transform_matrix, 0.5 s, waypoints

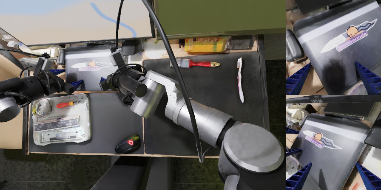R 438 7 51, 41 62 -67, 48 -77 -41, 103. L 432 198 38, 46 -40 -79, -48 -86 15, 103. Camera 298 -205 710, 7 14 -99, 1 -99 -14
right matrix: 0.772 0.485 0.411 0.438 0.155 -0.771 0.618 0.007 0.617 -0.414 -0.670 0.051; gripper: 0.103
left matrix: 0.744 -0.481 0.464 0.432 -0.309 -0.863 -0.401 0.198 0.593 0.155 -0.790 0.038; gripper: 0.103

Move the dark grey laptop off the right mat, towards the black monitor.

right matrix: 0.768 0.490 0.412 0.438 0.145 -0.760 0.633 0.013 0.624 -0.427 -0.655 0.053
left matrix: 0.739 -0.482 0.471 0.436 -0.295 -0.860 -0.417 0.192 0.606 0.169 -0.777 0.040
